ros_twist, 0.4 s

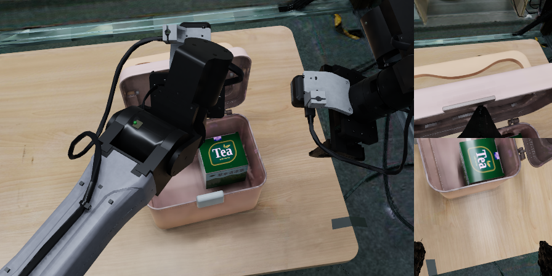R 377 -168 229, 22 46 -86, 97 -17 16, 94. L 465 17 278, 84 -14 -53, -16 -99 1, 0. Camera 56 51 802, 49 -7 -87, -14 -99 0

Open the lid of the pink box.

right_twist: {linear: {x: 0.006, y: 0.024, z: -0.003}, angular: {x: -0.02, y: -0.02, z: 0.05}}
right_gripper: {position: 0.094}
left_twist: {linear: {x: -0.004, y: 0.012, z: 0.003}, angular: {x: 0.00, y: 0.02, z: -0.04}}
left_gripper: {position: 0.000}
